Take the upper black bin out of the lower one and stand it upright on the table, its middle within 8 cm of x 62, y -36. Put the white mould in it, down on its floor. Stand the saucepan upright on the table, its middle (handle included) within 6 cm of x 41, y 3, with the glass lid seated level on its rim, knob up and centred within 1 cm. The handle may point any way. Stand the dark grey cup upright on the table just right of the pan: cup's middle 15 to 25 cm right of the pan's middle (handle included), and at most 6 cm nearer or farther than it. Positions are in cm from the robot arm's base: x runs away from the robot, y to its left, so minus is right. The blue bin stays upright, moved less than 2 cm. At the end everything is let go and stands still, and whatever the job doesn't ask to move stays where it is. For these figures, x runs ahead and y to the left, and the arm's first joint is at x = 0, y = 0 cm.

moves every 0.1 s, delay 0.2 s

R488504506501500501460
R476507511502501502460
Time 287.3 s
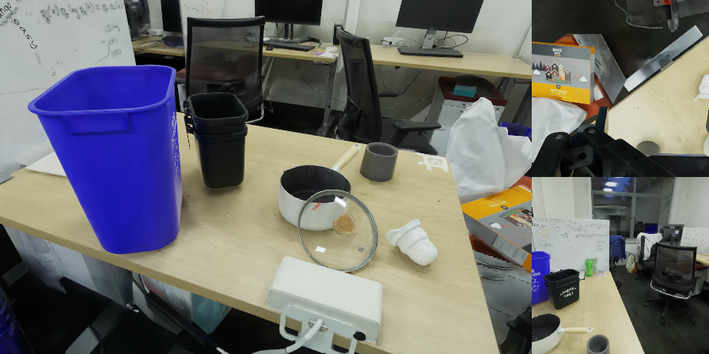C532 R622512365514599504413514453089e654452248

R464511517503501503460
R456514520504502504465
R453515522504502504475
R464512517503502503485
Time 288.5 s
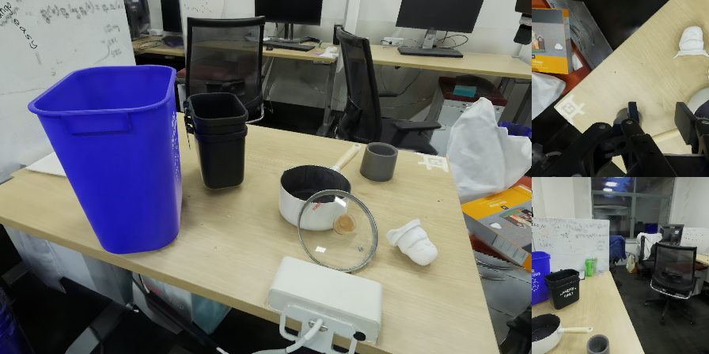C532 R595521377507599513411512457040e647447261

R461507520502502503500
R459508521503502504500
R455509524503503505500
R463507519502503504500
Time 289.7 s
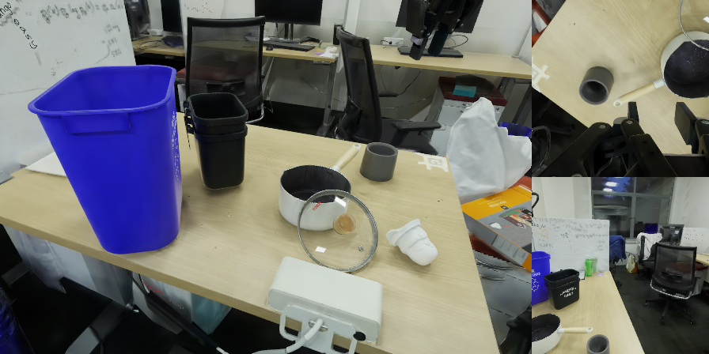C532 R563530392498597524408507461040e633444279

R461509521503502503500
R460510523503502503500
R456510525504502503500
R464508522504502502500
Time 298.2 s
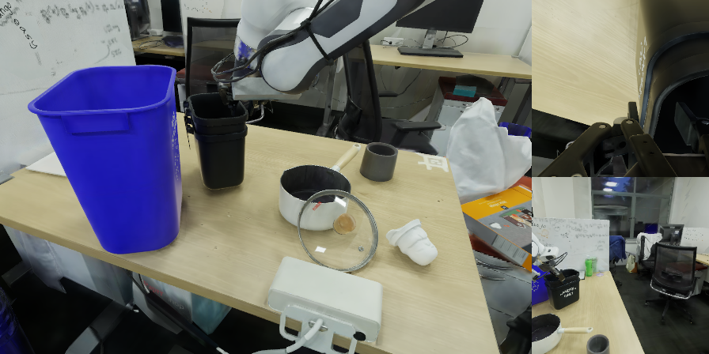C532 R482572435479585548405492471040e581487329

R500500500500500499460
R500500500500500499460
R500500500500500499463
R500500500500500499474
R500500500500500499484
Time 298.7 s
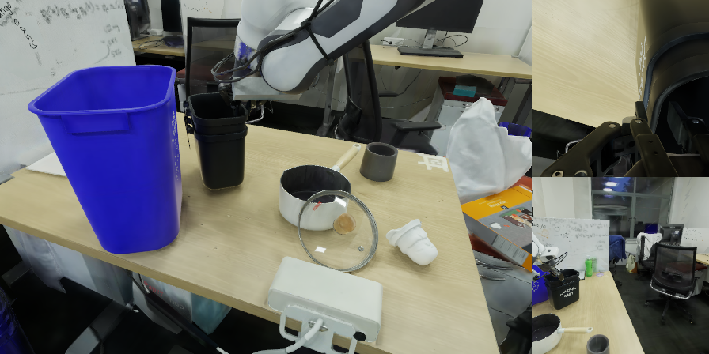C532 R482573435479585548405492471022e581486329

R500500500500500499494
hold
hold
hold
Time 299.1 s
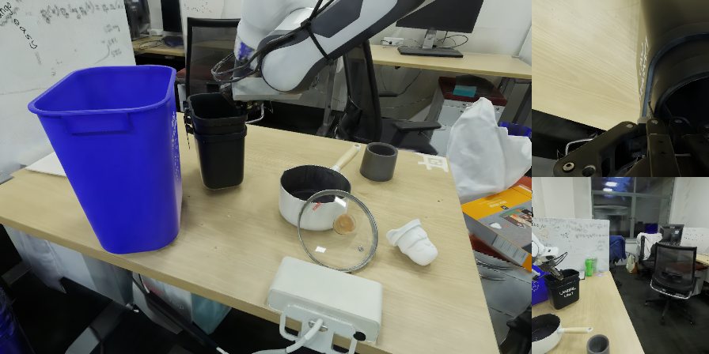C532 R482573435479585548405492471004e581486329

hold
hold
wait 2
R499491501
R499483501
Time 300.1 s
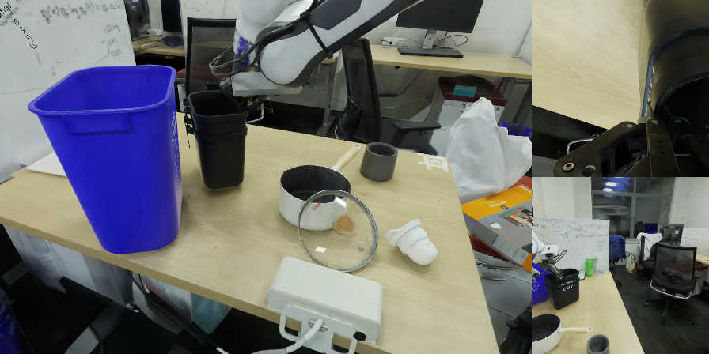C532 R482569435480586548404494471004e582485328

R499458501
R499458502
R499453502
R499449503
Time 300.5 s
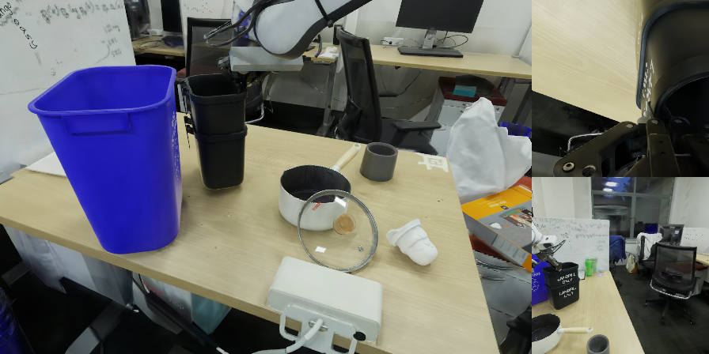C532 R482558434481586548404495471004e583481326

R499445503
R499443503
R507447505
R515452507
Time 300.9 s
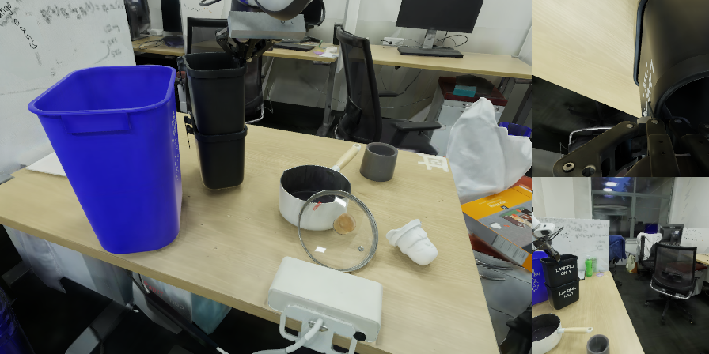C532 R482544434481586548404495471004e585478324

R528471509
R539488511
R547502509
R537506505
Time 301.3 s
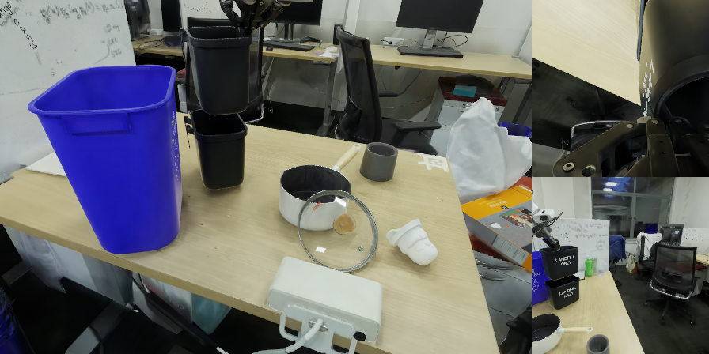C532 R487531435481586548404495471004e588473323

R537506502501500504497
R538505501501500504497
R543505501502500504497
R537503501502500504497
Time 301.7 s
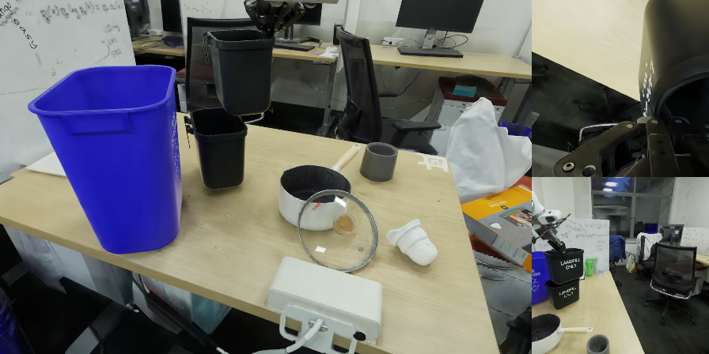C532 R498533439483586547404496472004e594468322

R540502501502500504497
R542503501502500504497
R546504502502500503497
R538502502502500503497
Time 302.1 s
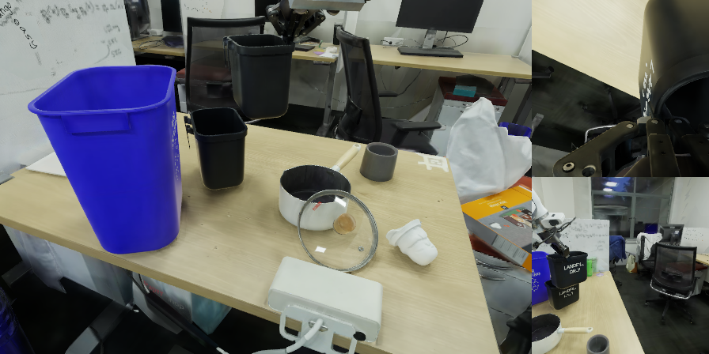C532 R510535440483586547404495473004e599464321

R540501503502500503497
R541501503502500504497
R546502504503500504497
R538501504503501504497
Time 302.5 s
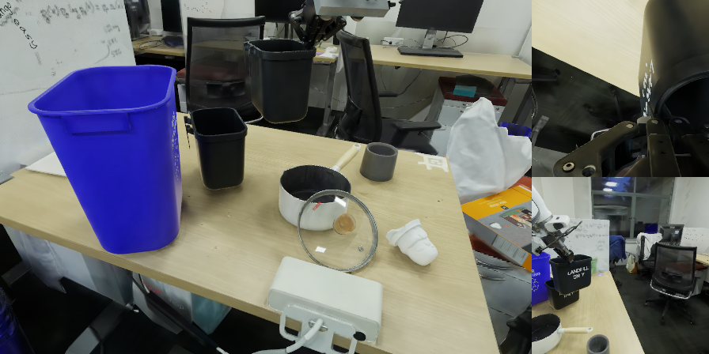C532 R521538441483587547404496473004e605460319

R540501504503501503497
R540501504503501503497
R544501505503500504497
R537499504503500504497
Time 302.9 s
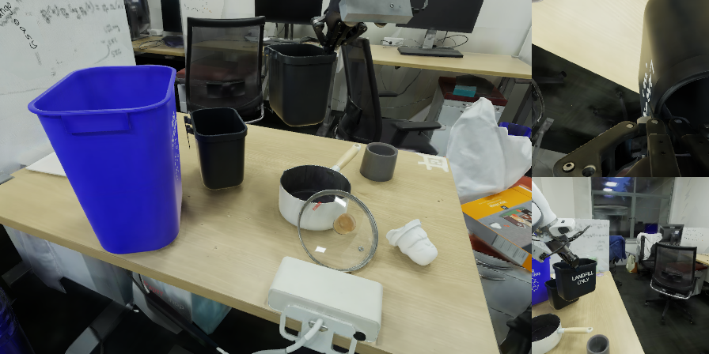C532 R533541443483587547403495474004e609457317

R540499505503500503497
R541500505504501503497
R544501505504501503497
R536499505504501503497
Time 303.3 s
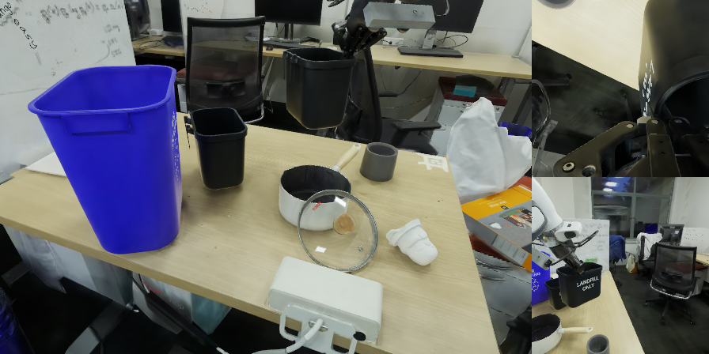C532 R545543444483587546403495475004e613455316

R538499505504501503497
R540499506504501503497
R545500507504501503497
R538498506504501503497
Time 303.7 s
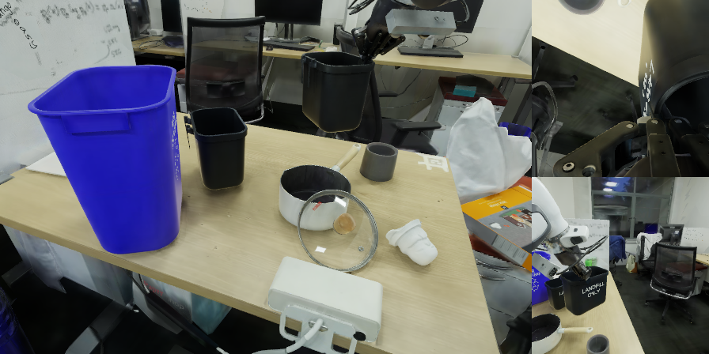C532 R557546446484587546403495475004e617454315

R539498506504501503497
R540498506504501503497
R544499507504501503497
R536497506504501502497
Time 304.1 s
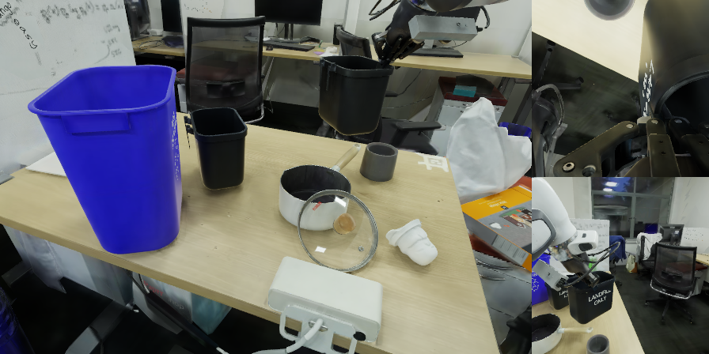C532 R569548447483587546403494476004e620453315

R538497507505501502497
R539498507505501502497
R543499508505501502497
R537498507505502502497
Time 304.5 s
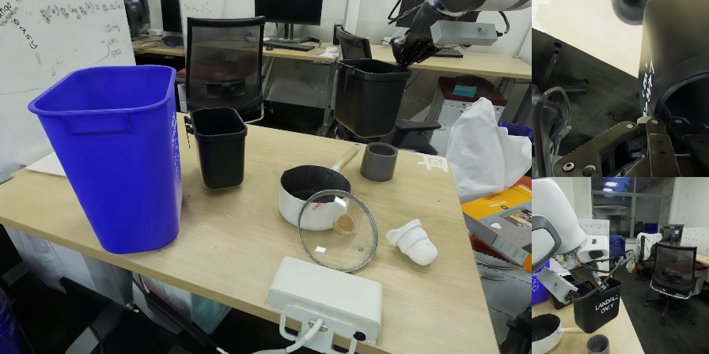C532 R580550449483587546403494476004e623452315

R539497507505502502497
R540498508505502502497
R545498509505502501497
R538497508505502501497
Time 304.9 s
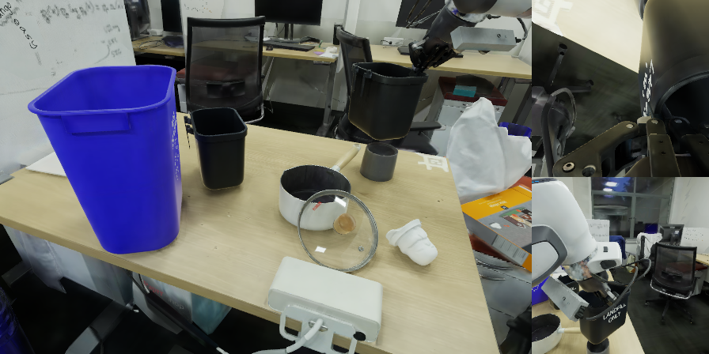C532 R592553450483587546403493477004e626452316

R540498509505502501497
R541499509505502501497
R547500511505502501497
R540500511505503500497
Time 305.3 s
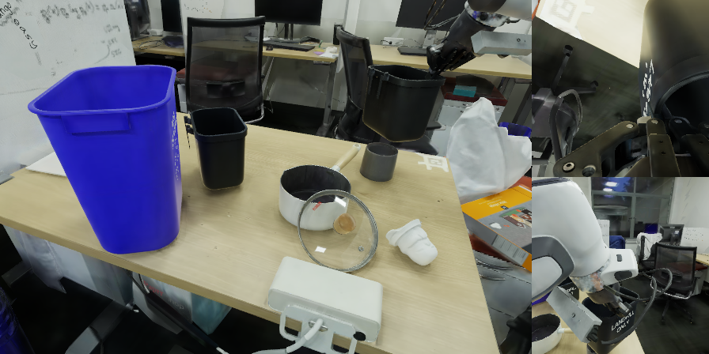C532 R603555452482587546403492477004e628452316

R541504512505503500497
R541509512504503500497
R545513514504503500497
R537509513504503500497
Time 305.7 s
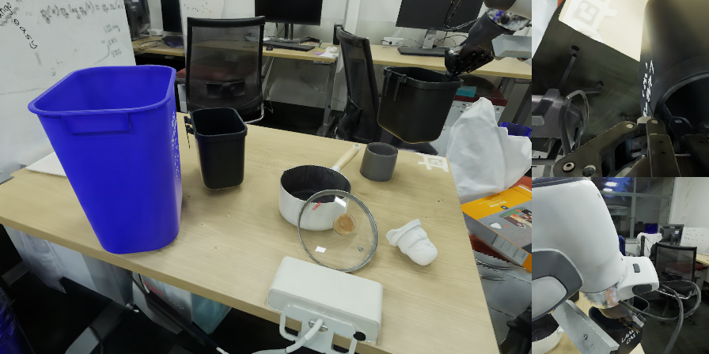C532 R614556452482587546403492477004e631453317

R532517514505503500497
R526525515505503500497
R519522515505503500497
R515528514505503499497
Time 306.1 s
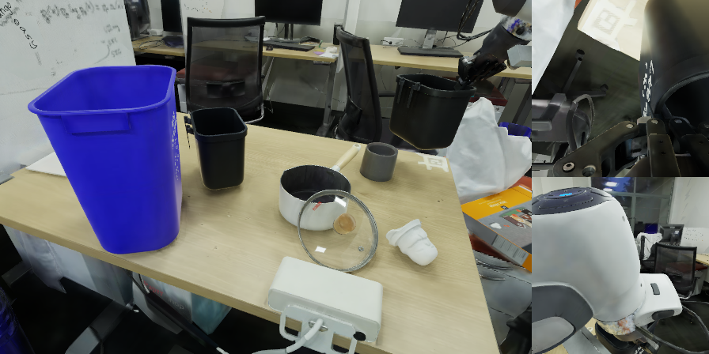C532 R624561453482587546403491478004e634454319

R512528514505503499497
R510527513505503499497
R510524512505503500497
R510519512505503500497
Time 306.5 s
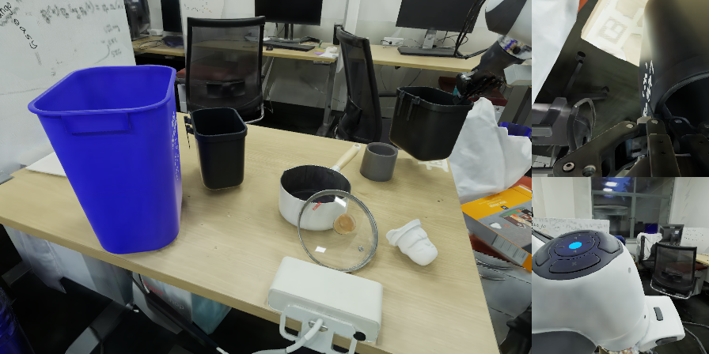C532 R626571453482587546403492477004e636457324

R511514512505503500497
R511509513504503499497
R511506513504503499497
R510502513505503499497
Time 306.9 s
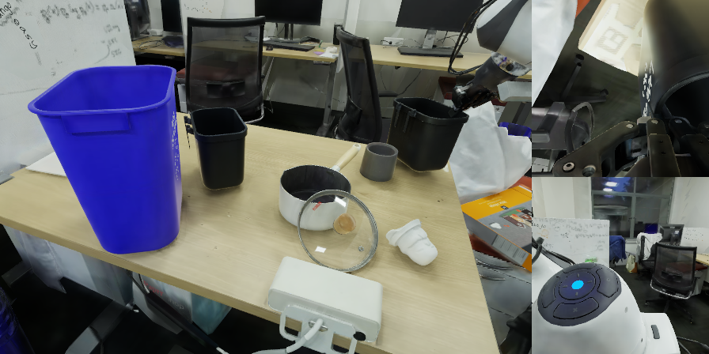C532 R626579453481587546403491477004e637460329

R510502514505503499497
R510503514505504499497
R510505514505504500497
R510503514505504500497
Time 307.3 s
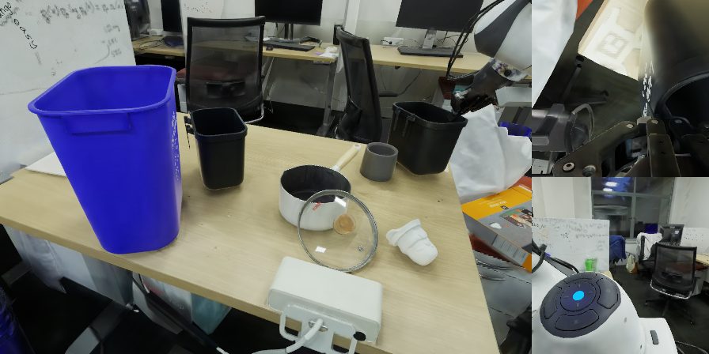C532 R626581453481587546403492477004e638461330

R510501514504503500497
R511499513504503499497
R511499512504503499497
R510499512504503499497
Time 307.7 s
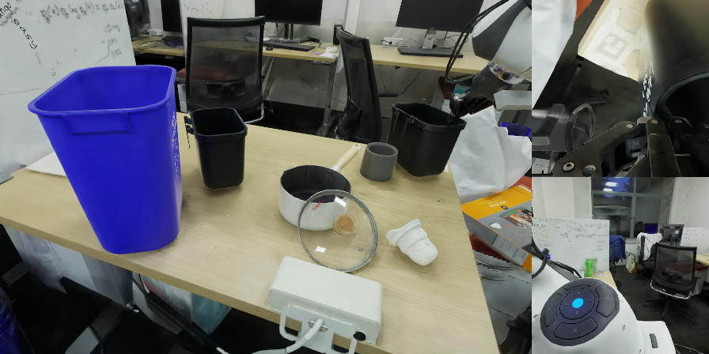C532 R626583453481587547403492477004e638462331

R511499512504503499497
R509499511503503500497
R506498508502502500497
R503497505
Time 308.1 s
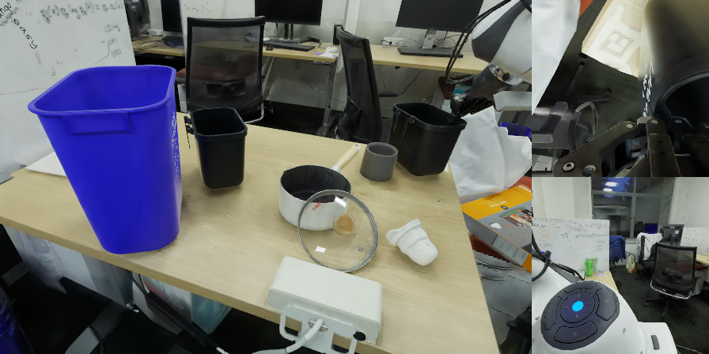C532 R627583455483586548403493478004e638463332

R500498502
R498498500
R498499499
hold
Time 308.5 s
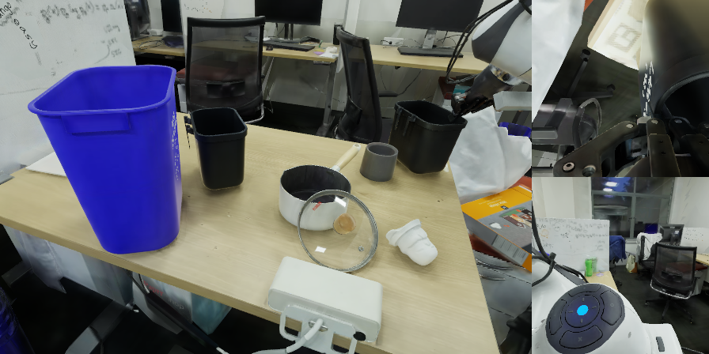C532 R629583457483585550402493479004e639464333

hold
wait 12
R500499498500500500537
R500499498500500500537
R500499498500500500534
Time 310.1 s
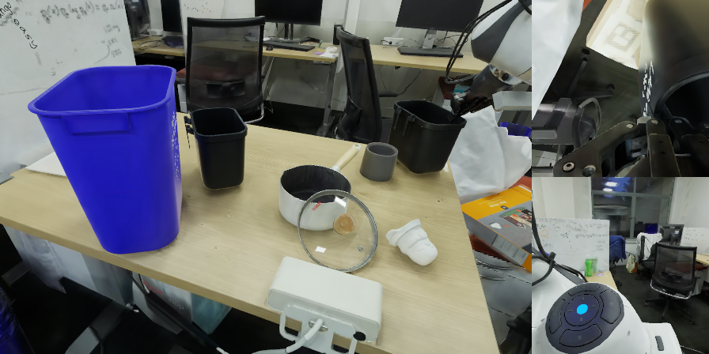C532 R628583457483585550402493479005e639464333

R500499498500500500525
R500490498500500500515
R500480498500500500505
R497463492
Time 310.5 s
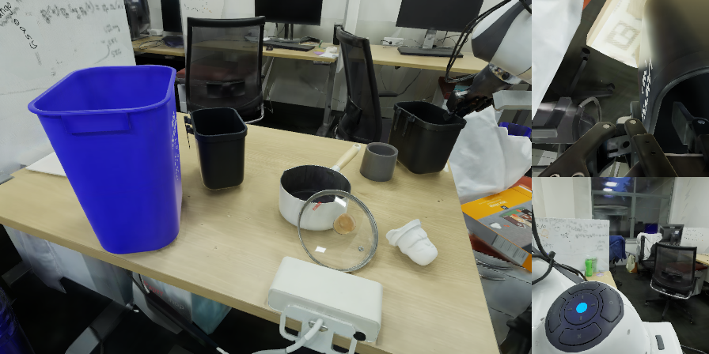C532 R628582457483585550402493480038e639463332

R493449485498499499500
R485459471495497498540
R479473459493495497540
R476489450491494496540
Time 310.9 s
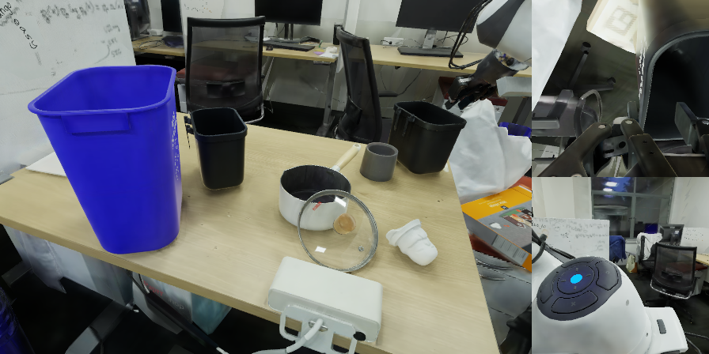C532 R627572457483584551402493480041e637459328

R484500459492496496530
R485504459493496496520
R484504458493495496511
R480504454492495495500
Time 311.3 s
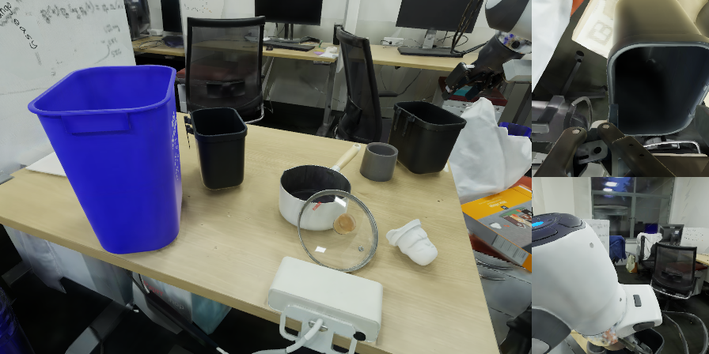C532 R620566447483587546403494476076e633453318

R485502463494496496500
R484500462494496496500
R483501459493495496500
R480501455492495495500
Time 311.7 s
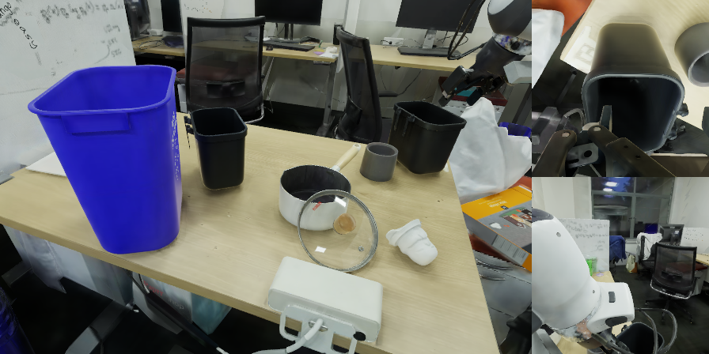C532 R614567437484590541404495473083e631450312

R485500464494496496500
R484501463494495496500
R484503461494495496500
R481506457493495495500
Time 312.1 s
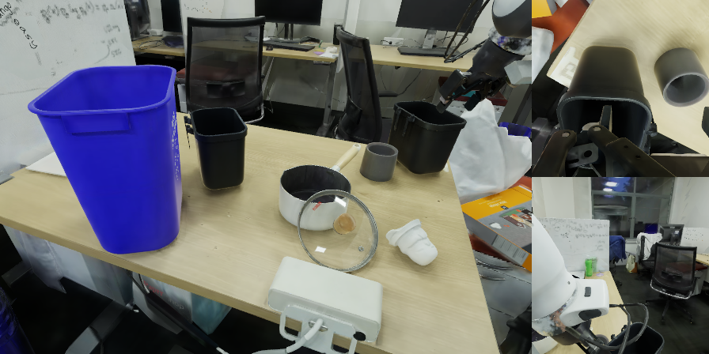C532 R607568427485592535405496470083e630448305

R486504466494496496500
R484505465494495496500
R483506463494495496500
R479509459493494495500
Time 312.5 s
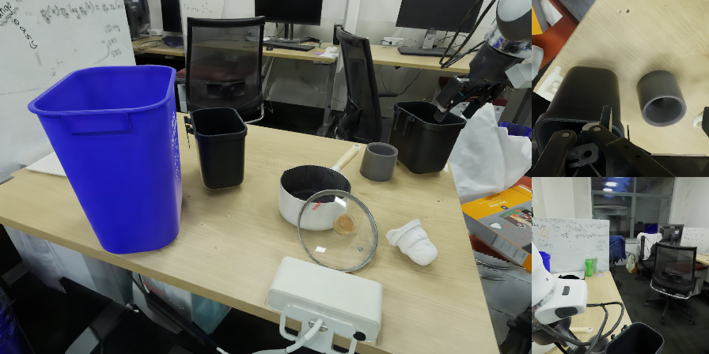C532 R602569416486595529406497467083e629446300

R484507467495495496500
R483508467495495496500
R483510465495495495500
R481513461494495495500
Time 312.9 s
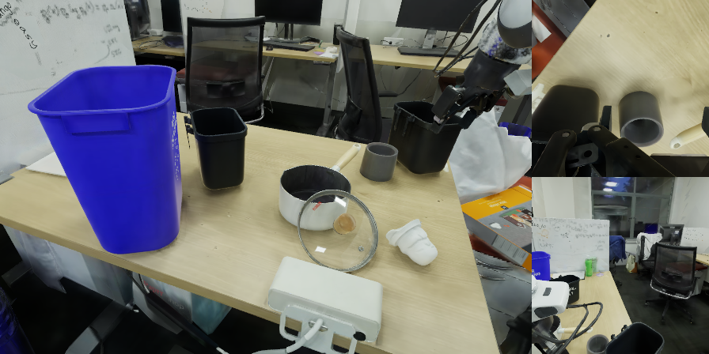C532 R596572406488596524407497463083e628445296

R485509469495496495500
R484510469495495496500
R484512468494495495500
R481516464494495495500
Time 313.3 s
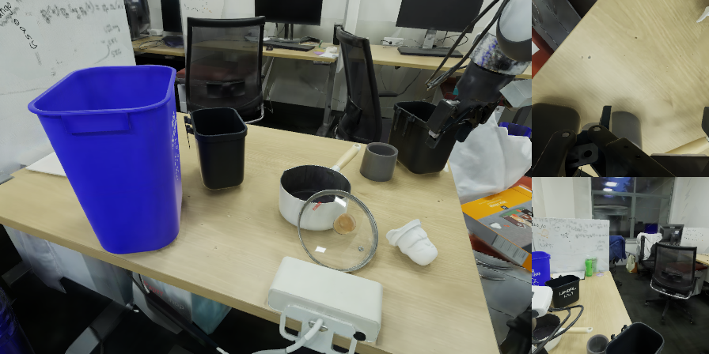C532 R590576397490598518409498459083e627445294

R485512472495496496500
R485513471495495496500
R484514469495495495500
R481517465494494495500
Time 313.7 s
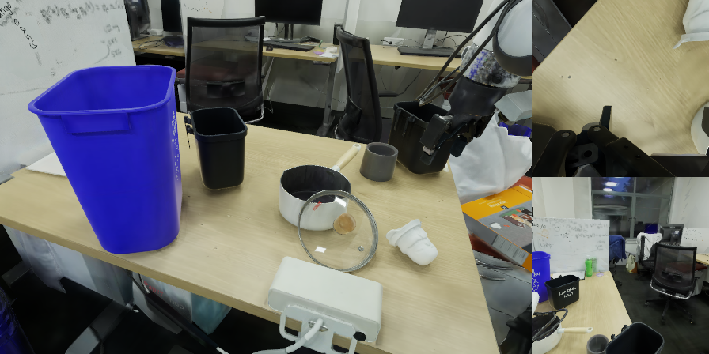C532 R585581387492599513410498456083e626445293

R484513473496495496500
R484514473495495496500
R485515475495495496500
R485516476495496496500
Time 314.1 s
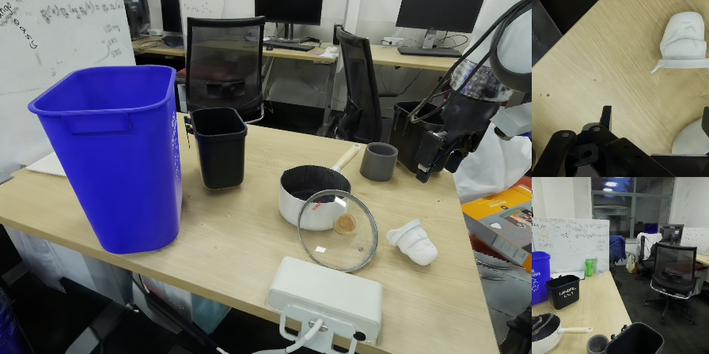C532 R579585378494600508412498453083e624445292

R485515478496496496500
R488512483496496496500
R489510487497497497500
R491509490497497497500
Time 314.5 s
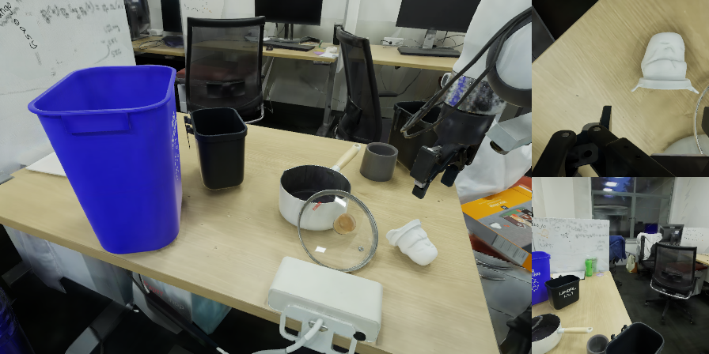C532 R576589370496600504413499450083e623445293

R492508491497497497500
R493507491497497497500
R493507492498497497500
R493506493498497498500
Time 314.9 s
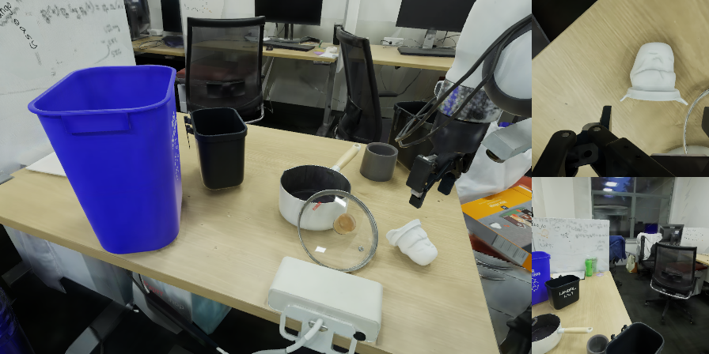C532 R573591367498600502414499449083e622446294

R493506493498497498500
R494505495498498498500
R495504497498498498500
R496503498
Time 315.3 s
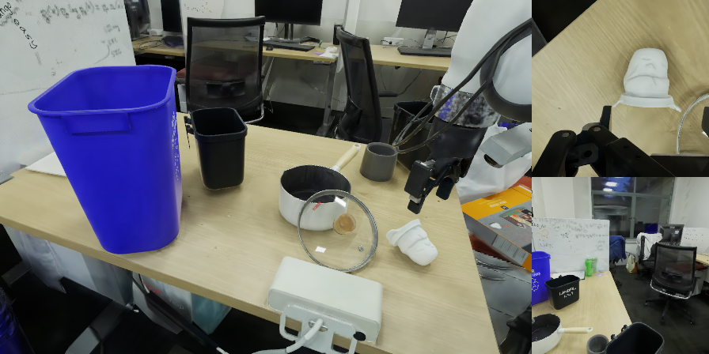C532 R572592365498600500415499448083e622446294

R497502499
R497502500
R497502500
R496501501
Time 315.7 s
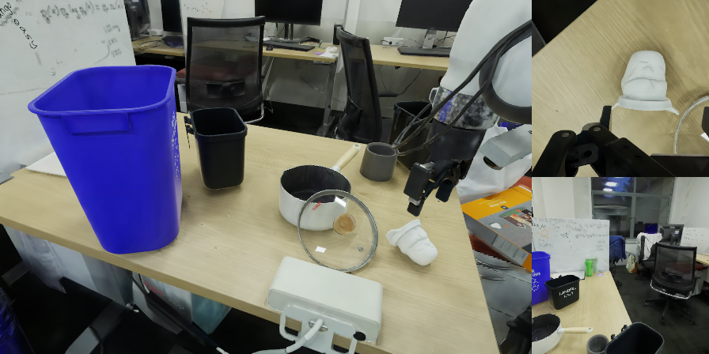C532 R572593364499600500415499448083e621446295

R496501502
R497500503
R498500503
R500500502
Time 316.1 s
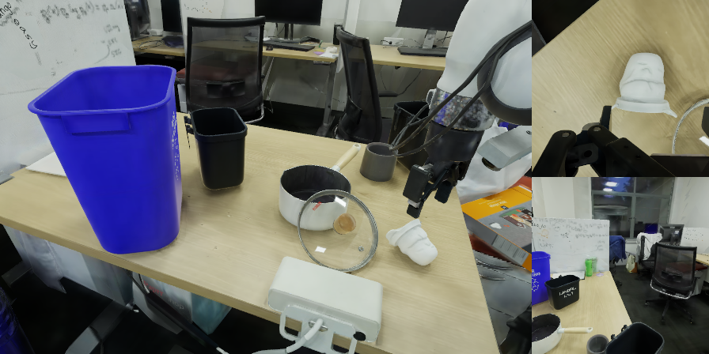C532 R571593363500600499416499447083e621446295

hold
hold
hold
hold
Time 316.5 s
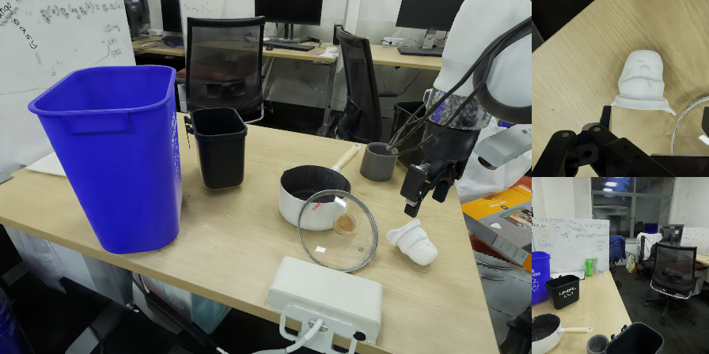C532 R571593364500600499416499446083e621446296

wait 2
R503508500501501500500
R504517499501503500500
R505530498501504500500
R504539498501504501500
R503535498501503502500
R501533498500502502500
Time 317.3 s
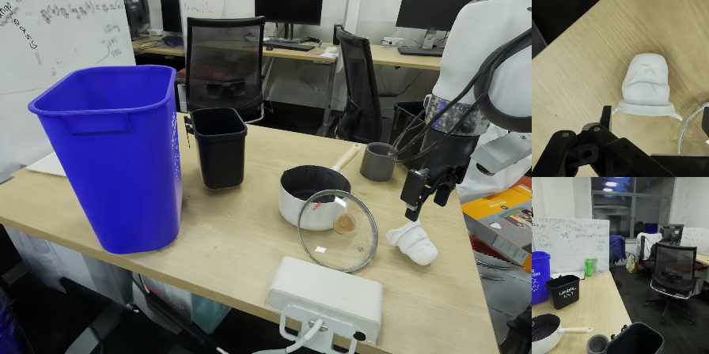C532 R572597364502600499414501449083e620447299

R500528499
R498524501
R497519502
R495516502
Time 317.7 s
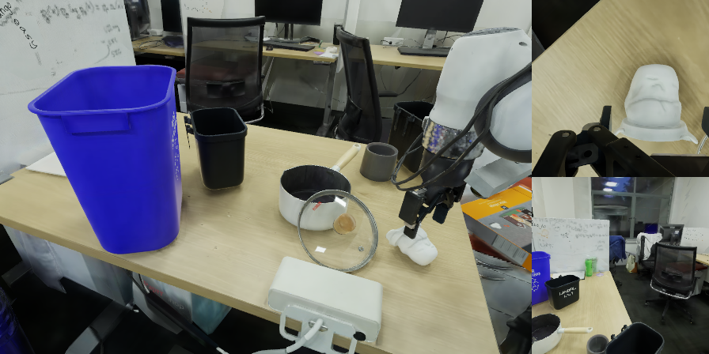C532 R574606363502600497413500450083e618450308

R494514502
R493513502
R493513502
R494513502
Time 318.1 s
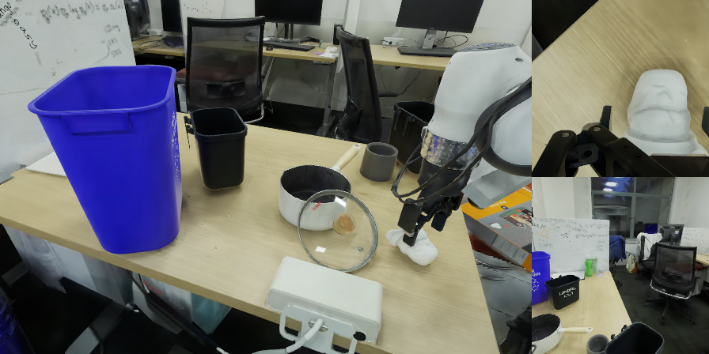C532 R574611363502600497413500451083e617452312

R494513502
R494510502
R494507502
R494504502
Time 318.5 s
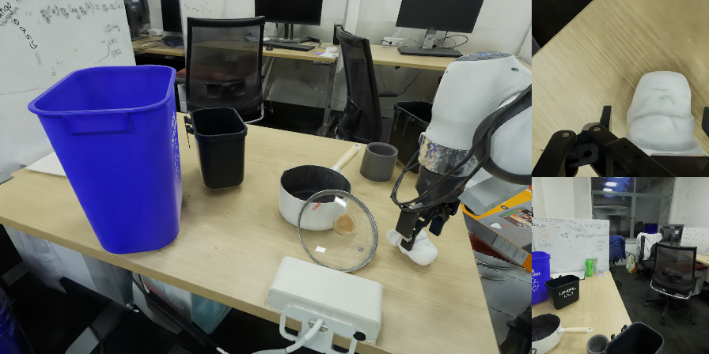C532 R574614363502600497413500451083e616454315

R495502501
R496501500
R498501500
hold
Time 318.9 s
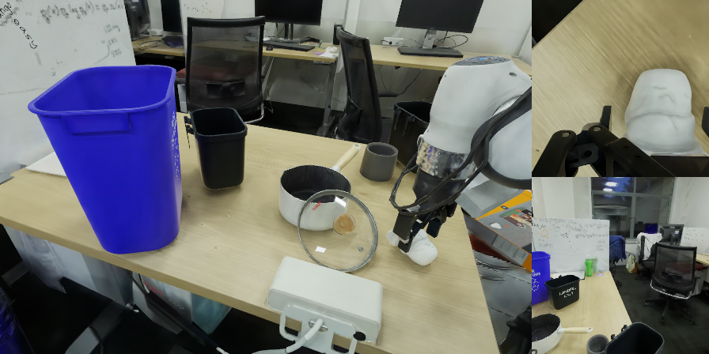C532 R573615363501600498413500450083e615455316

hold
hold
hold
hold
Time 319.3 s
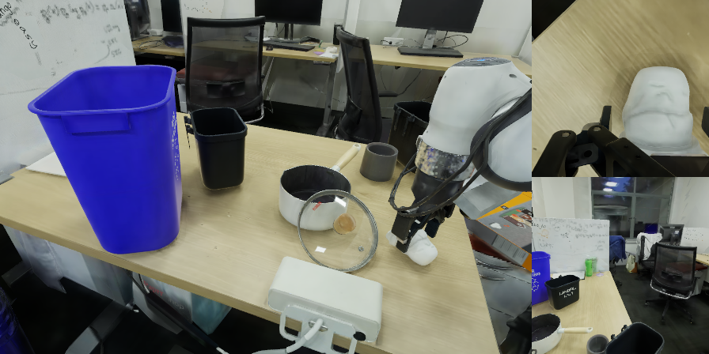C532 R573615363500600499413500450083e614455316

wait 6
R500500499500500500460
R500499499500500500460
R500499500500500500460
R500499500500500500460
R500499500500500500460
